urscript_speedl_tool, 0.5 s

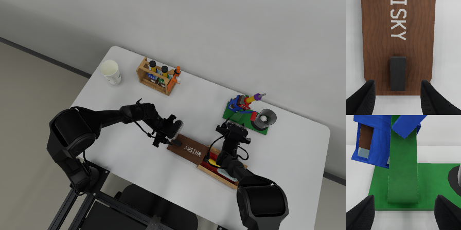R 277 811 254, 37 45 82, 91 0 -41, 59. L 0 810 185, 47 84 -26, -50 1 -86, 42. Camera 869, 0 94 34, 100 0 0

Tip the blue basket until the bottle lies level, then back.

speedl(in_tool([-0.001, 0.001, 0.000, 0.00, 0.00, 0.00]), a=5) # right
rq_move(101) # right
speedl(in_tool([0.000, 0.000, 0.000, 0.00, 0.00, 0.00]), a=5) # left
rq_move(148) # left
